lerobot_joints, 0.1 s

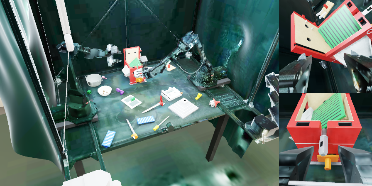R joints 2 31 2 -67 77 123, 164 -6 121, 90 2 -44, 1 -100 -2, 40. L joints 54 -3 36 -90 36 158, 276 109 209, 16 -89 -43, -73 18 -66, 55. Camera -1021 484 936, 73 -30 -62, -38 -93 0
{"right_j1.pos": 2.4, "right_j2.pos": 31.5, "right_j3.pos": 2.0, "right_j4.pos": -66.9, "right_j5.pos": 76.7, "right_j6.pos": 123.3, "right_grip.pos": 73, "left_j1.pos": 53.8, "left_j2.pos": -3.0, "left_j3.pos": 35.6, "left_j4.pos": -89.6, "left_j5.pos": 36.5, "left_j6.pos": 157.6, "left_grip.pos": 100}

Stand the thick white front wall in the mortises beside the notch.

{"right_j1.pos": 4.8, "right_j2.pos": 30.1, "right_j3.pos": 1.9, "right_j4.pos": -65.4, "right_j5.pos": 78.5, "right_j6.pos": 122.5, "right_grip.pos": 74, "left_j1.pos": 53.8, "left_j2.pos": -3.0, "left_j3.pos": 35.6, "left_j4.pos": -89.6, "left_j5.pos": 36.5, "left_j6.pos": 157.6, "left_grip.pos": 100}
